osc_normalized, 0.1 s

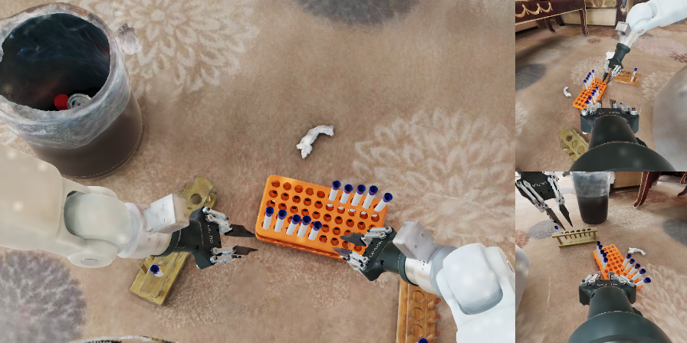R 430 -58 115, 20 62 -76, 95 -31 -1, 24. L 359 84 205, 33 -62 -71, -89 -46 -1, 24. Camera 87 -15 1212, 36 12 -92, 31 -95 0

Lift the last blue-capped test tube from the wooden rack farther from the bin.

[-0.030, -0.085, 0.051, -0.042, -0.003, 0.045, 0.49, 0.000, 0.000, 0.000, 0.000, 0.000, 0.000, 0.50]
